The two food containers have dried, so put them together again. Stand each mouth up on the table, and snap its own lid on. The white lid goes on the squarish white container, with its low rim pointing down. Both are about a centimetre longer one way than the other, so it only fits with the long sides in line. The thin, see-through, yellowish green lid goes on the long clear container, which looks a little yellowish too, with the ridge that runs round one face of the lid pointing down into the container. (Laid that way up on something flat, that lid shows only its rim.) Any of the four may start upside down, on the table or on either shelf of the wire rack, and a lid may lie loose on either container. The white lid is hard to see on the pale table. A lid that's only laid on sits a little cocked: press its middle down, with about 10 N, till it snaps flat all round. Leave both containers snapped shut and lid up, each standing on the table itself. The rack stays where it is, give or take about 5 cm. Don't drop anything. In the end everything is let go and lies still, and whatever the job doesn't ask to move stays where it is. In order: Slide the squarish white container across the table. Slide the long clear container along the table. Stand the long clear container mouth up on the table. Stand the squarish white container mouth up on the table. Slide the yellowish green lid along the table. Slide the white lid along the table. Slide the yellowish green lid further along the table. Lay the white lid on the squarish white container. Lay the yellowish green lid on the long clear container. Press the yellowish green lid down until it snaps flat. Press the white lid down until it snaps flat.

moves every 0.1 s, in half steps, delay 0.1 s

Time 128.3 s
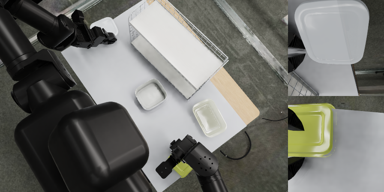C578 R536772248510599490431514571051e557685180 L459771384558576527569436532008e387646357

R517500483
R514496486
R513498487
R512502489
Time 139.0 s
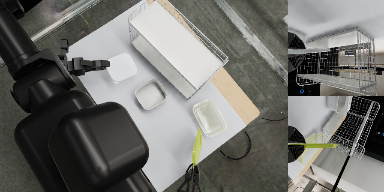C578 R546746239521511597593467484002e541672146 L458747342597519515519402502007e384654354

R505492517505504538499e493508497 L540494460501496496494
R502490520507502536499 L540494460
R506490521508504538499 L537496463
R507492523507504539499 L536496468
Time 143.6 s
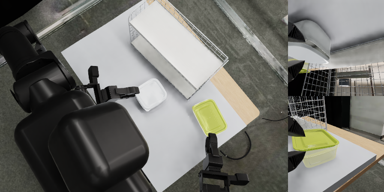C578 R565753267512551585493586450029e547667149 L487751314583552521551415512036e384685343

R496494473480500502500 L470490489494500521488
R496482476485500503500 L476470491493500518488
R499478502487500503490 L518480494493500515480e502510494
R501476527489500501490 L554500497496500515485e519548482
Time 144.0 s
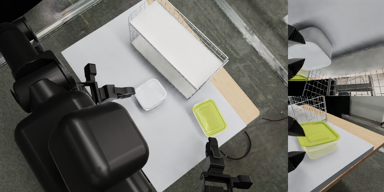C578 R565752262511563577491578438028e546663147 L483748312574564519562423515025e384684344

R502478532494498501492 L562498503498500506490
R502494545494498501488 L563504505498500506490
R505512558492500501490 L566512501497500510492
R504512562494500501493 L570506505499500507495
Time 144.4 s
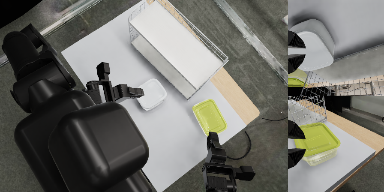C578 R565750268510568573491574433018e548665150 L492750312569571517568429517011e388692342

R507508539 L547504505
R508508532496502502495 L522502502
R509510530494502501495 L503504497
R505506532496500499500e503532525
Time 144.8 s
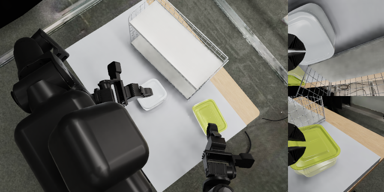C578 R566752278510571570490571430008e551673158 L502751313567572518570431518003e396700340

R504508524e501526518
R501508518
R503508513496500502500
R503506513
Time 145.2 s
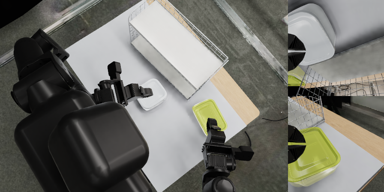C578 R566753283510572569491569429004e552678162 L502751313567573517570431518003e396700340

R502504514
R503506513
R504506511497500500500
R502504504
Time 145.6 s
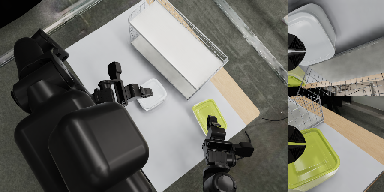C578 R566754286510573568490569428004e553679165 L502751313567573517570431518003e396700340

hold
hold
hold
R500508500
R500514500
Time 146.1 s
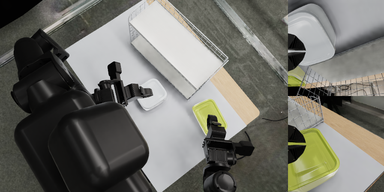C578 R567754287509573568491568428004e553680165 L502751313567573517570431518003e396700340

R500512500
R500514500
R499516502
R497516500
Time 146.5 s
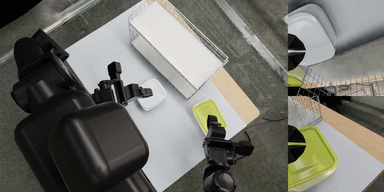C578 R567756287510573567490568427004e553681166 L502751312567573517570431518003e396700340

R497514497
R497518497
R495520496
R495524493
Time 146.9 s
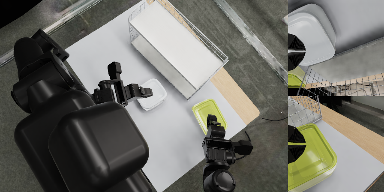C578 R568758288510572568491569428003e553682167 L502751312567573517570431518003e396700340

R495526493
R495524493
R500500500500500500500
R500500500
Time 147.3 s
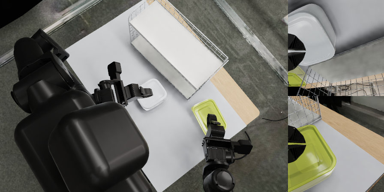C578 R568759289510572569491570429002e553682168 L502751312567573517571431518003e396700340

R498500499
hold
R498480499
R498458499
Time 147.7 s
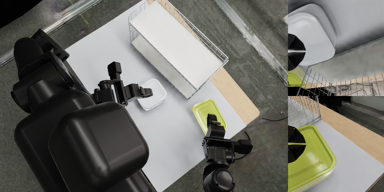C578 R568759288510572568491569428002e553682167 L502751312567573517571431518003e396700340

R499442479501500498520
R494440457503500500520
R491444441500500500539
R486444437500498500530
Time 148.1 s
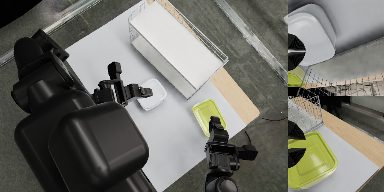C578 R568749283510572569491569428017e553676162 L502751312567573517571431518003e396700340

R486442435501498498540
R487442433501500498531
R489466463502500501521
R495490491500500500509
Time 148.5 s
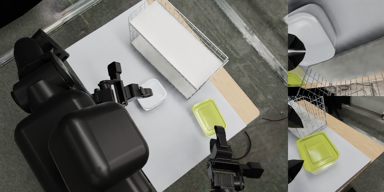C578 R566737269511572569491570429064e548661149 L502751312567573517571431518003e396700340

R494500501
R496500502
hold
hold
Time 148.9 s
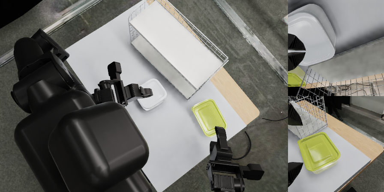C578 R565737269511572569491569429070e548659148 L502751312567573517571431518003e396700340

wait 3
L502506501
L502512501
L500510503
L500510503
L500512503
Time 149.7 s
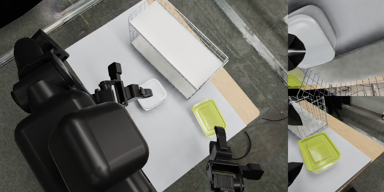C578 R565737269510572569491569429070e548660148 L502753312566573517571432518003e396700340

L500510503
L500512503
L499516502
L497518500
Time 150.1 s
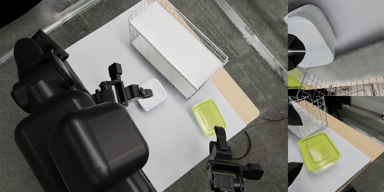C578 R565737269510572569491569429070e548660148 L503755313567572517570431517002e396700339

L496520502499500504505
L496520502500500503505
L500500500500500500505
L500500500500500500505
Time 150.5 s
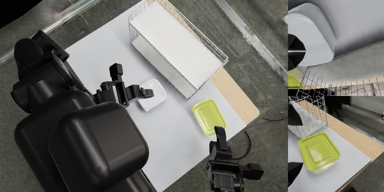C578 R565737269510572569491569429070e548660148 L504756313568571517569430517002e396700339

L500502500500500500505
hold
L497482500
L497462500
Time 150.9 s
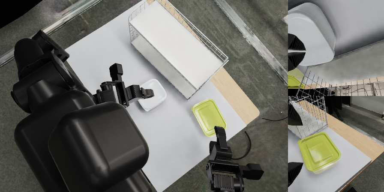C578 R565737269510572569491569429070e548660148 L503755312568572517570430517003e396700340

L482446513502500488519
L463444527505500478519
L441452529506500477538
L435452530506500474529
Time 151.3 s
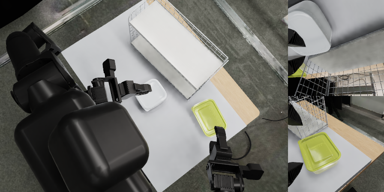C578 R565737269510572569491569429070e548660148 L499745316575563519561422515022e390690344

L429456530507500475540
L432454530507500475531
L459476516503500487521
L486494504501500498509
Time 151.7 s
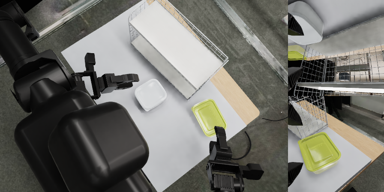C578 R565737269510572569491569429070e548660148 L487736322586547521546412511061e383670350

L500496500
L502496501
L502496501
L502496501
L502496501
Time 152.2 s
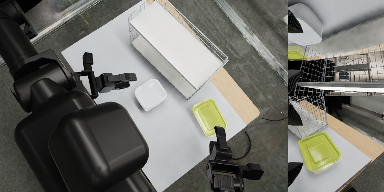C578 R565737269510572569491569429070e548660148 L485736322586546521545411511070e383668351

hold
hold
hold
hold
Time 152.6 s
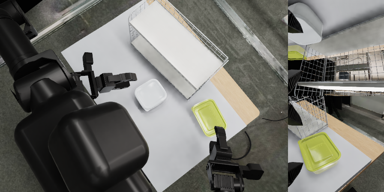C578 R565737269510572569491569429070e548660148 L485735322586546522545411511070e383668351

hold
hold
hold
hold
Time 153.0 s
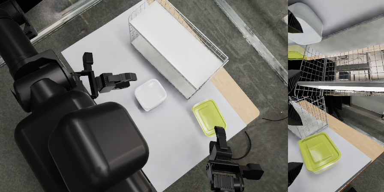C578 R565737269510572569491569429070e548660148 L485735322586546522545411511070e383668351

hold
hold
hold
hold
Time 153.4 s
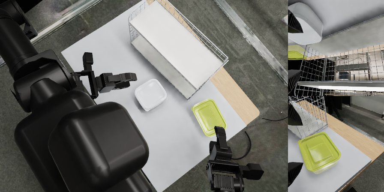C578 R565737269510572569491569429070e548660148 L485735322586546522545411511070e383668351

done
